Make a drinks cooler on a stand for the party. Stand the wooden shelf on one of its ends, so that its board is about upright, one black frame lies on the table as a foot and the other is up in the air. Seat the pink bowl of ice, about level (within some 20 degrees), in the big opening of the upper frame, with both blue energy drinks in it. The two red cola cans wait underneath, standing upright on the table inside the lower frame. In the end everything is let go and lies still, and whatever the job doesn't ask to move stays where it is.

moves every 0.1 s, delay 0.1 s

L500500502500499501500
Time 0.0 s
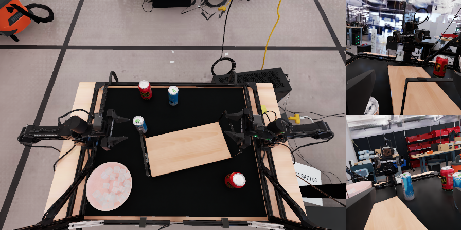C566 R553676319403487520517517597080 L449680314600492504503490401080

L501498509500496504500
L502496517500492507500
L503494525499489510500
L504494532498487513500
L504494540497484516500
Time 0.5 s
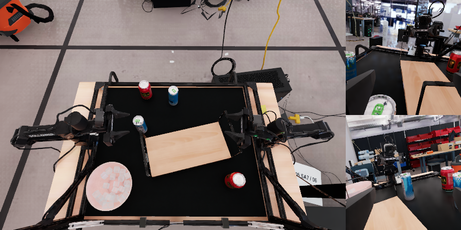C566 R553676319403487520517517597080 L450679322599504516516490402080

L503495545495482517500
L502496548494481517500
L501498551493481517500
L499500552492482516500
L496502550492483514500
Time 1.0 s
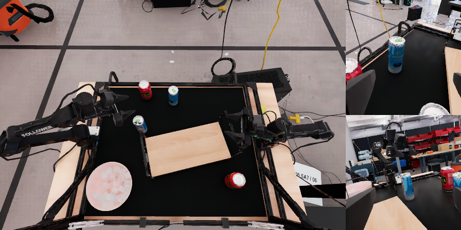C566 R553676319403487520517517597080 L450676348581537546552491415080

L494503545492485512500
L493505539492488510500
L494504530494491508500
L496503518496494505500
L499501506
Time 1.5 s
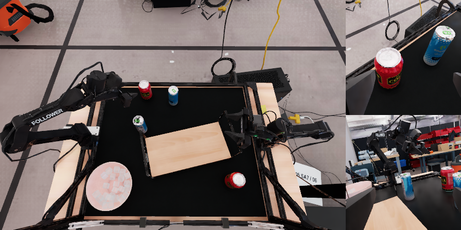C566 R553676319403487520517517597080 L448680365563556554569491428080

hold
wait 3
R500499500
R499496499502500498500
R499493499505500496500
R498489498508500494500
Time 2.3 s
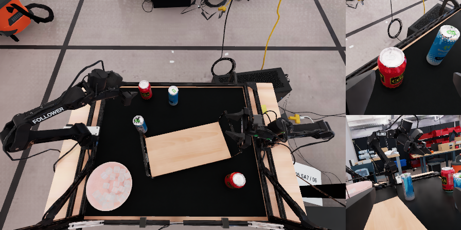C566 R553674319403488519517514597080 L448680365562557554569492428080

R496486498511500493500
R493481497513500492500
R490480497515500490500
R487478495517499489500
R484478494518498487500
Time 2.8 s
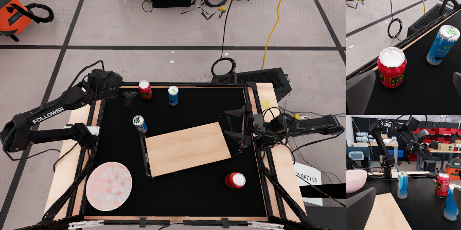C566 R549665317401499517517489598080 L448680365562557554569492428080

R479477494520498486500
R474477493521497486500
R469478491522495485500
R465480489523494485500
R460484488524493485500
